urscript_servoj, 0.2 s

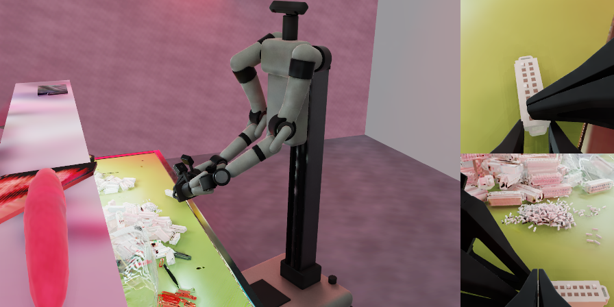R joints 32 7 2 -91 -4 -23 -19, 480 -147 34, 95 27 -15, 27 -96 -1, 1. L joints -6 -5 -21 -52 -29 -13 -51, 486 -132 16, 8 -85 -52, -100 -9 -1, 16. Torso joints 709. Base. Camera 1369 1383 825, -57 -75 -34, -80 60 0
servoj([0.5505, 0.1136, 0.0369, -1.5843, -0.0745, -0.3986, -0.3290]) # right
rq_move(253) # right
servoj([-0.1019, -0.0879, -0.3718, -0.9139, -0.5010, -0.2305, -0.8960]) # left
rq_move(209) # left
set_torso([0.709])
set_base([0.000, 0.000, 0.0000])

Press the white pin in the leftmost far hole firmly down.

servoj([0.5534, 0.1142, 0.0369, -1.5888, -0.0745, -0.3986, -0.3290]) # right
rq_move(255) # right
servoj([-0.0992, -0.0801, -0.3793, -0.9184, -0.4990, -0.2207, -0.8986]) # left
rq_move(229) # left
set_base([0.000, 0.000, 0.0001])
